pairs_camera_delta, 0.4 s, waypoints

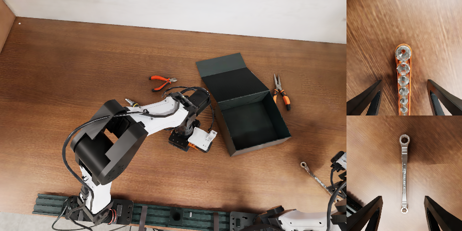R 503 207 707, -16 24 96, 79 -54 27, 54. L 48 90 820, 15 48 87, -47 81 -36, 61. Camera 803, 1 -39 -92

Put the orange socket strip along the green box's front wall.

R: position x=+0 y=+0 z=+0 grip=-1 | L: position x=+0 y=+0 z=+0 rotation rx=+0.1 ry=+0.0 rz=+0.1 grip=-40
